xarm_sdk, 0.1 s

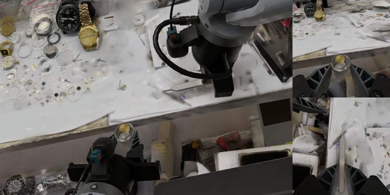R 413 62 28, 1 32 -95, 100 0 1, 8. L 360 210 -19, 81 -14 -57, -18 -98 -1, 32. Camera 3 1 854, 43 17 -89, -13 -96 -25
right.set_servo_cartesian([412.9, 62.1, 27.8, 179.4, -18.7, 90.3])
right.set_gripper_position(85)
left.set_servo_cartesian([359.9, 210.5, -19.3, -179.1, -55.0, -10.8])
left.set_gripper_position(327)

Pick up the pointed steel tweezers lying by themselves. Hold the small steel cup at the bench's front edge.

right.set_servo_cartesian([414.3, 56.7, 26.0, 179.6, -18.6, 90.1])
right.set_gripper_position(0)
left.set_servo_cartesian([359.9, 210.5, -19.4, -179.2, -55.1, -10.7])
left.set_gripper_position(202)
